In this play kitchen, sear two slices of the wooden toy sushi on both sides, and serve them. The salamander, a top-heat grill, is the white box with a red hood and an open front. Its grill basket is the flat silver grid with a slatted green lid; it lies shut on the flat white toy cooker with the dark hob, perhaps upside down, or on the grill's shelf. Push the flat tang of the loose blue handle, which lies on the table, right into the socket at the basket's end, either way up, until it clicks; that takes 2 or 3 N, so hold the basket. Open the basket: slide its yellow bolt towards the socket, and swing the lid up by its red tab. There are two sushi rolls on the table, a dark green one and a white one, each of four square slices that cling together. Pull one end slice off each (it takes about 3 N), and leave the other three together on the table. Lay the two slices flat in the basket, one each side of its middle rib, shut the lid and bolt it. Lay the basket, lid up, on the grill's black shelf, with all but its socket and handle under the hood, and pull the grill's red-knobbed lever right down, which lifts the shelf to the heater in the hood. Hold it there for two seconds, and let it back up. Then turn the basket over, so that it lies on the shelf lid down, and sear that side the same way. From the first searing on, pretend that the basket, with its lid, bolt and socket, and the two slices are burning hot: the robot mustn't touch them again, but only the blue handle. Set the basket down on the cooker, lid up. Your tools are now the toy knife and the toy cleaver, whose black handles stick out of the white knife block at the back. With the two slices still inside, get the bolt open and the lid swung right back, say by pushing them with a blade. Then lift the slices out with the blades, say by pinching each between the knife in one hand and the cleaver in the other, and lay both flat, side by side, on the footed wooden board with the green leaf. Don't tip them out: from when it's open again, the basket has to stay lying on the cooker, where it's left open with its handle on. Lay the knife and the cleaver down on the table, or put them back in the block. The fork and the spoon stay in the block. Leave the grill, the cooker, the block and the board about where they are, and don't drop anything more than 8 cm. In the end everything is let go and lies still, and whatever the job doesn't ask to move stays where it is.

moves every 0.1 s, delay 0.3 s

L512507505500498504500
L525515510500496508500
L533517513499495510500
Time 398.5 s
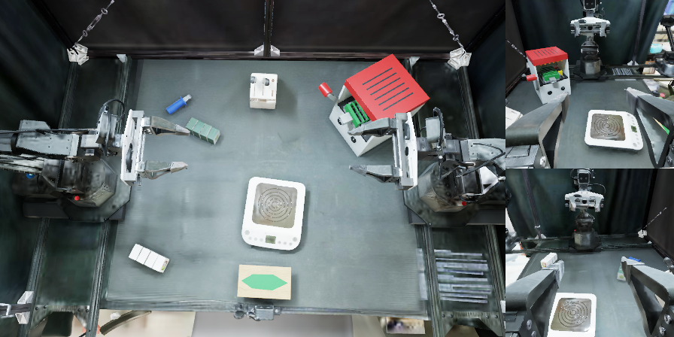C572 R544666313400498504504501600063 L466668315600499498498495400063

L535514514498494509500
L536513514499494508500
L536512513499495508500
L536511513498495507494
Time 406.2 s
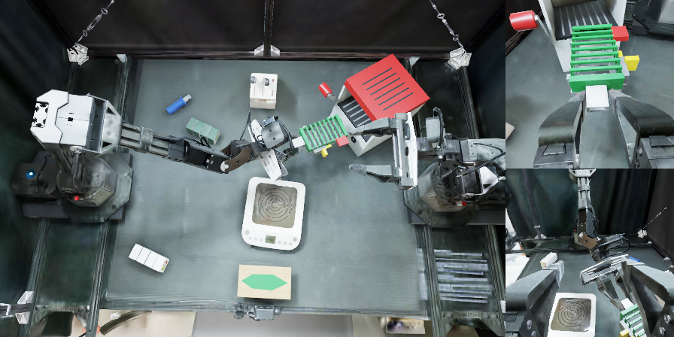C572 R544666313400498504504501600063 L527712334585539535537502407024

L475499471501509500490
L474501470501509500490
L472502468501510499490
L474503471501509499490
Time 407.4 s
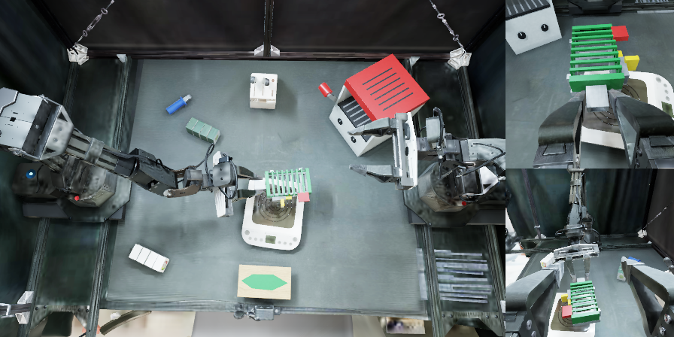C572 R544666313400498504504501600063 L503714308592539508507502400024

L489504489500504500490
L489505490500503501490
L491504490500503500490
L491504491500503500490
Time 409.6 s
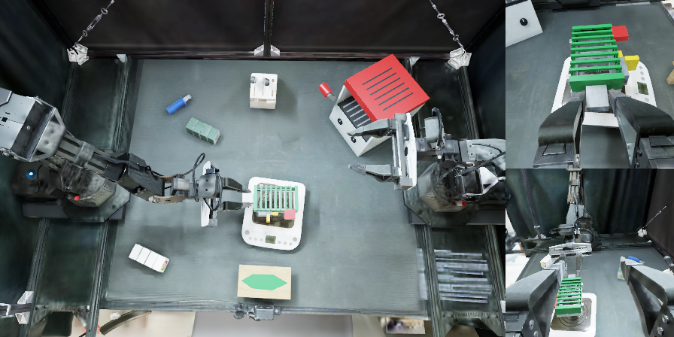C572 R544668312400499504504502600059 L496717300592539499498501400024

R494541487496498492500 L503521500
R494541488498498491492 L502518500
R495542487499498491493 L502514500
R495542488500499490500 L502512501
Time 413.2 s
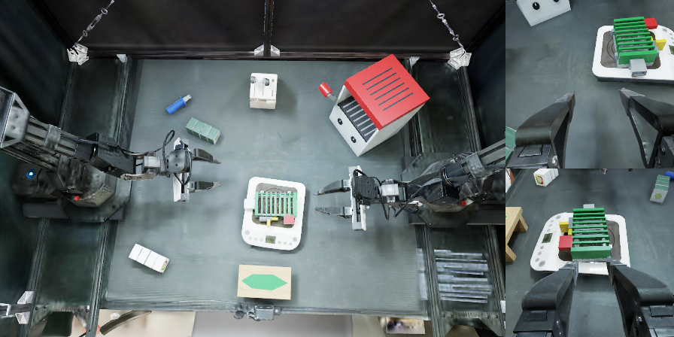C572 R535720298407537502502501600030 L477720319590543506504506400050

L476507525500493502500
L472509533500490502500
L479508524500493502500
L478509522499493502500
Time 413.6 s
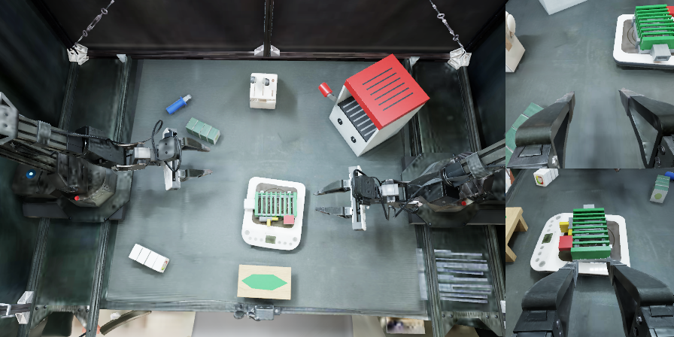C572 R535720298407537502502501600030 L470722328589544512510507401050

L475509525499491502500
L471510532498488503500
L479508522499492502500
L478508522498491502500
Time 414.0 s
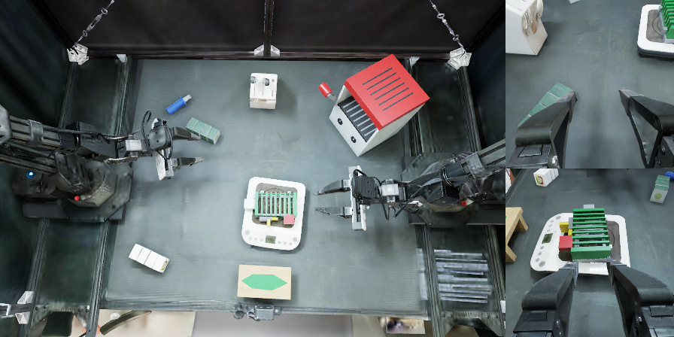C572 R535720298407537502502501600030 L463723337587545520519507402050

L476510523497490503500
L471511531497486503500
L478509521498490502500
L478509519497491502500
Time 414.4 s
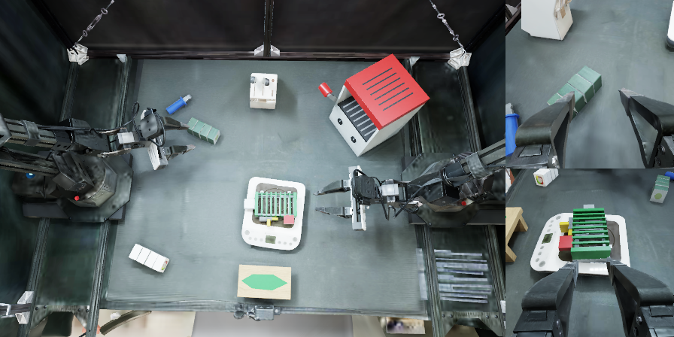C572 R535720298407537502502501600030 L456725346584546530530506405050

L476511522496490503500
L472511528495487503500
L479508521497490502500
L484507517497493501500
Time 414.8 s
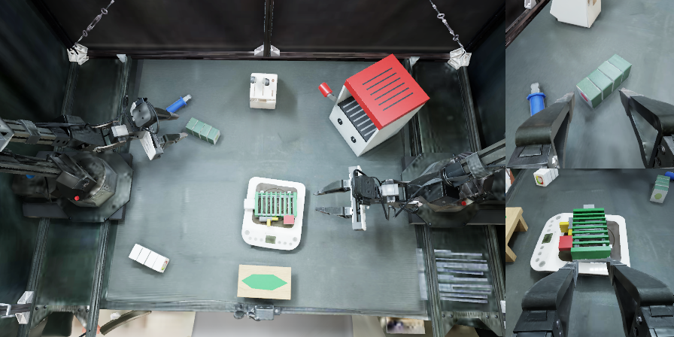C572 R535720298407537502502501600030 L448726355579548539542505409050

L487506515497495501500
L486505517497494501500
L488504514498495501500
L491504510498496501500
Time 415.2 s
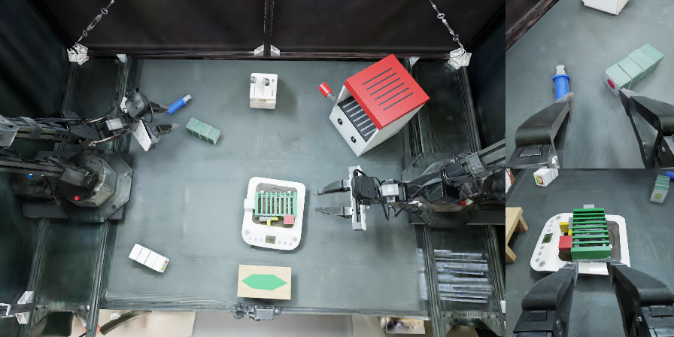C572 R535720298407537502502501600030 L441729363573551546552503414050

L492504509498496500500
L493503508498496500500
L493502508498496500500
L493503508498497500500
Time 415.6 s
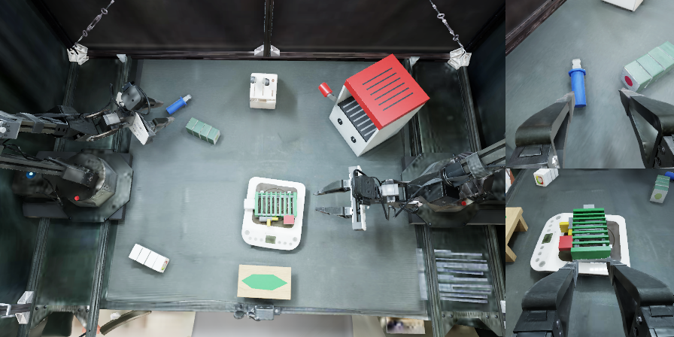C572 R535720298407537502502501600030 L438730367570553548556502417050

L493503508498497500500
L494503505499497500500
L497502503
L498502501
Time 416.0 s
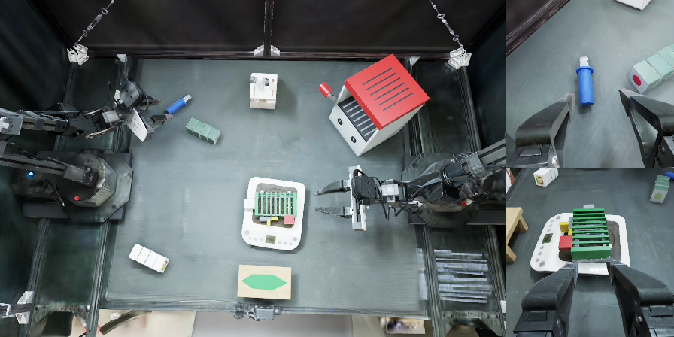C572 R535720298407537502502501600030 L436730369568554550558501419050

L499502501
hold
hold
hold
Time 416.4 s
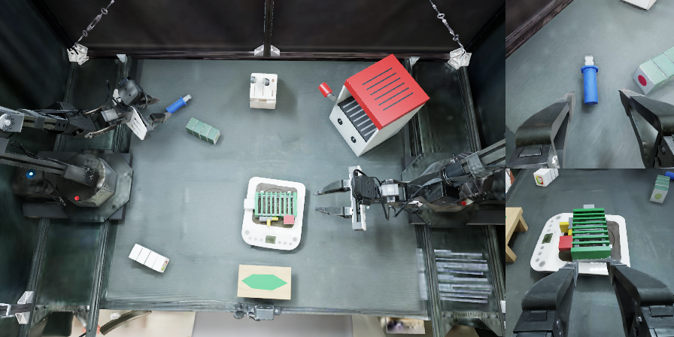C572 R535720298407537502502501600030 L435730370567554551560500420050

hold
hold
hold
hold
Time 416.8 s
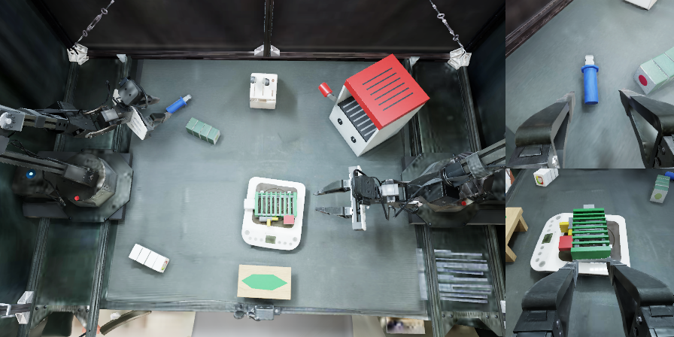C572 R535720298407537502502501600030 L435731371567554551560500420050

hold
L506511507500501500500
L511523514500502500500
L514523515
L515520513
L515519510
L511512506500502499460
L507504503500501499460
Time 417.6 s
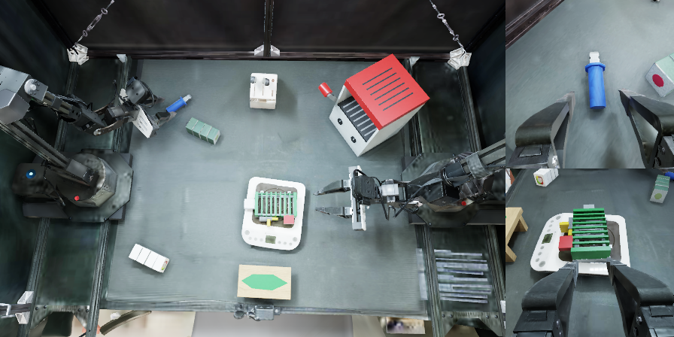C572 R535720298407537502502501600030 L438738375567554550560500420050

L504500501500501500464
L503500499500501500481
L503499498500501500481
L503498499501501500481
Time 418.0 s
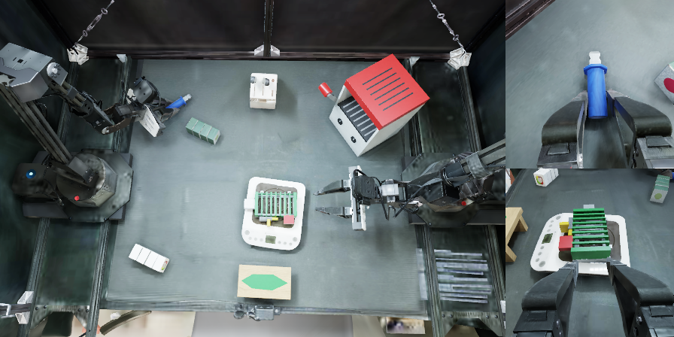C572 R535720298407537502502501600030 L440742377568554549559499419020

L502484498
L502469498
L501460499
L501471499
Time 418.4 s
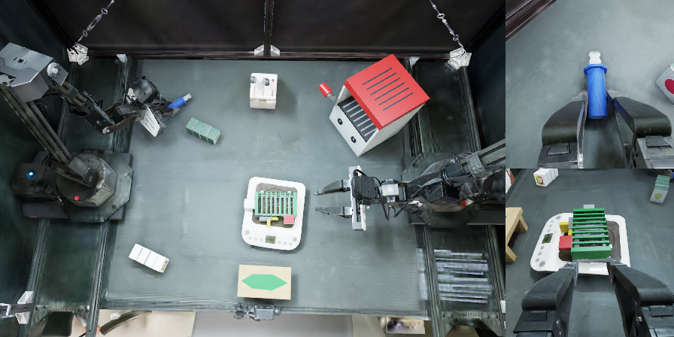C572 R535720298407537502502501600030 L441741377568554549559500419020

L504474491502502500490
L508471484502503499490
L507477483501503499490
L509489475501505500490
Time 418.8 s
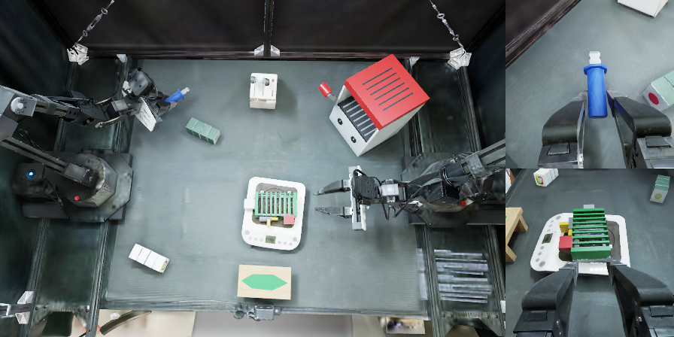C572 R535720298407537502502501600030 L441731376568554549559500419020

L511497467501506499490
L515499460501507498490
L509501472501504499490
L509502473500505499490
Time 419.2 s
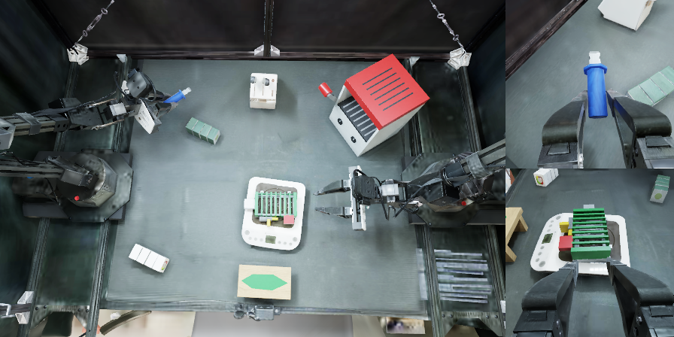C572 R535720298407537502502501600030 L444723370571552548555501417020

L509503470500506499490
L513503461500510499490
L510503470500507500490
R497505500 L509503471500507500490
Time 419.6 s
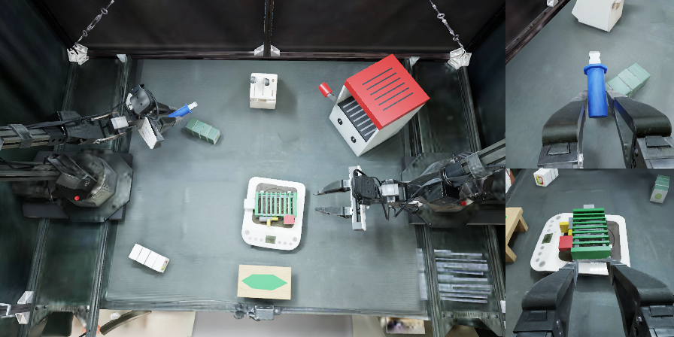C572 R535720298407537502502501600030 L449723359576549543549502413020

R493510500 L510504468499509501490
R490514501 L514504461499511501490
R492510501 L509504471499508501490
R491509501 L509503471499508501490
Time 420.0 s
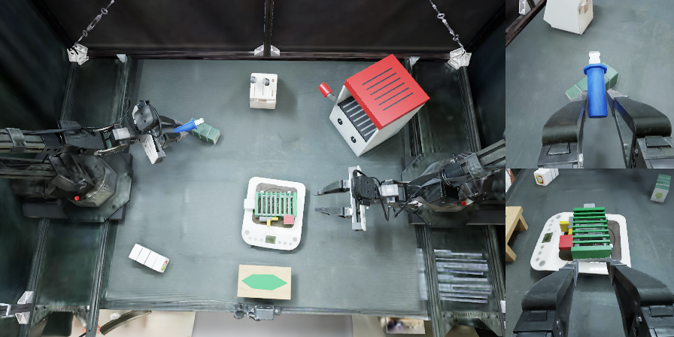C572 R535721298407537501502501600030 L453723348580548535538504408020

R490511501 L509504470499508502490
R489514501 L513504461499511503490
R492510501 L511503471499508502490
R491509501500499501500 L512501473498507502490
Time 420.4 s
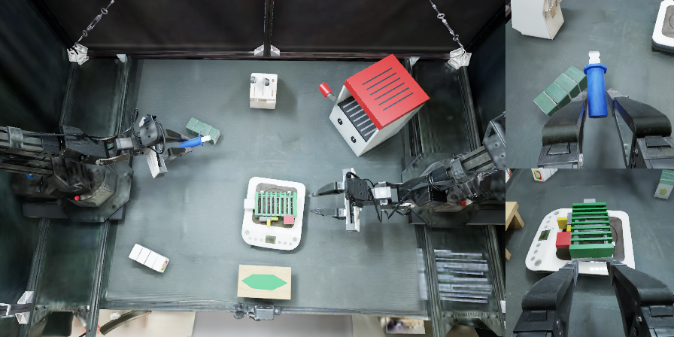C572 R532725298407538501502501600030 L457723337584548526527504404020

R491512501 L514501471499507503490
R489513502 L518500462499510503490
R492510501 L513500471499507502490
R495505501 L513500472499505503490
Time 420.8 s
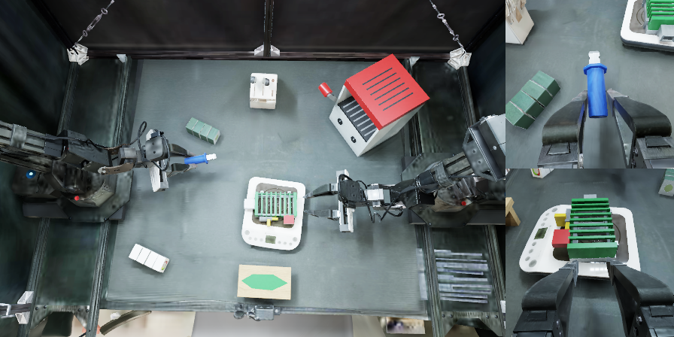C572 R529729298407537501501501600030 L461724326585551516516504401020

R498501500 L515500469498504504490
L517501461498506504490
L513500471498504503490
L512503476498503502490
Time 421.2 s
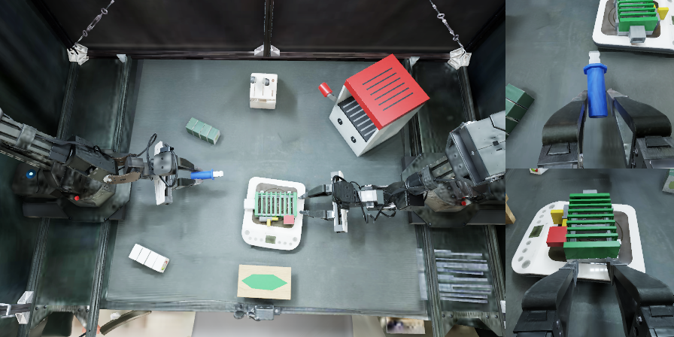C572 R527732299407537500501500600030 L465724315584554508507505400020

L512505479498502502490
L512506479499502502490
L510503482
L509505489
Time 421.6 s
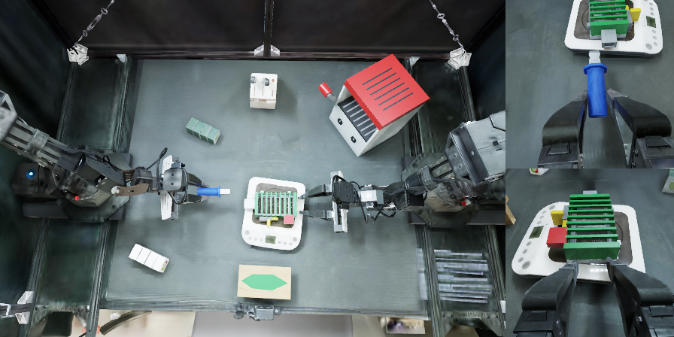C572 R527732298407537500501501600030 L470725305582557503501503400020

L507507495
L506507497
L505506498500501500490
L505507498
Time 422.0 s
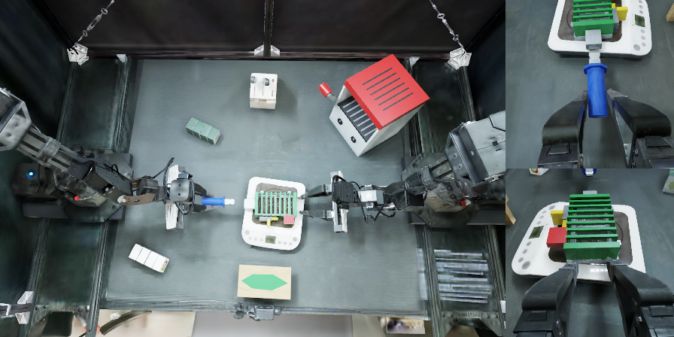C572 R527732299407537500501501600030 L472728300581559501500502400020

L506506499
L506506500
L505503502
L504501502
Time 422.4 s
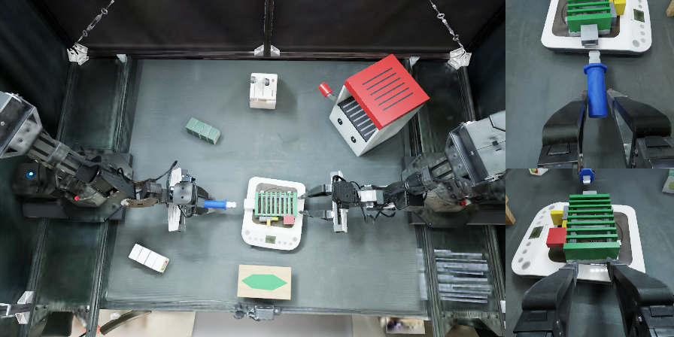C572 R527732299407537500501501600030 L473731299580560500498502400020

L504498503
L504498502
L503498502
L503498501
